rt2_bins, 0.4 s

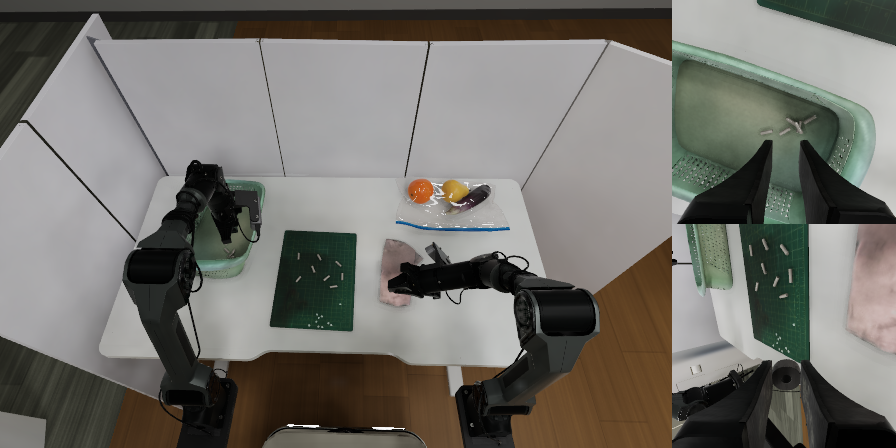R 256 -119 120, 9 80 -60, -8 -59 -80, 21. L 408 302 146, 9 0 -100, -98 -19 -9, 19. Camera -131 -2 993, 54 3 -84, 3 -100 -2

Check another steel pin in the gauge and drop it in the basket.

0 128 128 128 128 128 128 255 106 33 86 124 140 127 205
